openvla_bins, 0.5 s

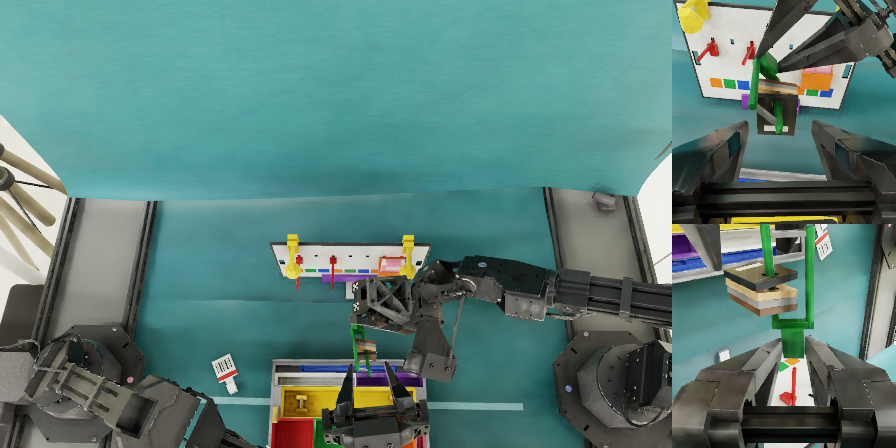R 41 149 846, -63 40 67, -78 -30 -55, 16. L 51 224 833, -6 -78 62, 99 -10 -4, 48. Camera 1031, -2 -42 -91

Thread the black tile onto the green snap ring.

128 128 128 128 128 128 0 129 139 122 128 128 128 201
